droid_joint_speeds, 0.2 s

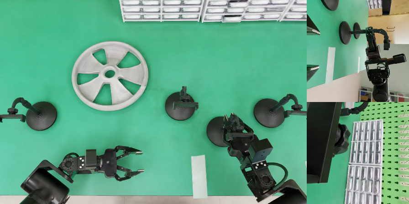R joints -7 -42 36 -93 -41 -3 -12, 562 -212 129, 93 30 -20, 31 -95 1, 16. L joints -25 41 -60 -71 41 -24 -50, 422 69 86, 13 -98 -18, -99 -13 0, 49. Camera 296 13 947, 36 3 -93, 4 -100 -1

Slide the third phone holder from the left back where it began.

[-0.69, 0.48, 0.03, 1.02, 0.07, 0.02, 0.49, 0.97, 0.00, 0.01, -0.01, -0.03, -0.01, 0.01, 0.02, 0.54]
